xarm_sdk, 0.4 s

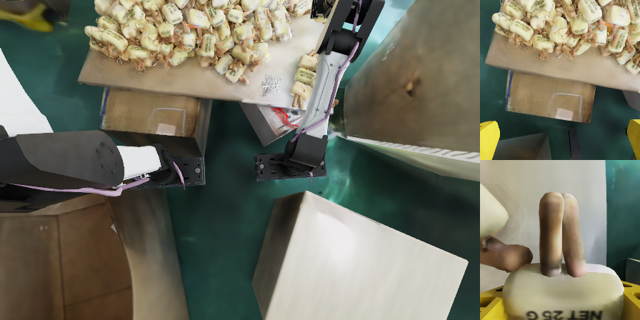R 587 -404 49, 39 -19 -90, -16 -98 13, 64. L 279 233 439, 45 2 -89, 2 -100 -1, 94. Camera -65 -4 736, 15 -4 -99, -7 -100 3
right.set_servo_cartesian([586.9, -403.6, 49.0, 171.5, -24.1, -6.0])
right.set_gripper_position(572)
left.set_servo_cartesian([279.3, 233.1, 438.9, -179.4, -26.8, 1.0])
left.set_gripper_position(850)

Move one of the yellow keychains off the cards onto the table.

right.set_servo_cartesian([592.4, -405.3, 28.4, 172.1, -25.8, -3.0])
right.set_gripper_position(850)
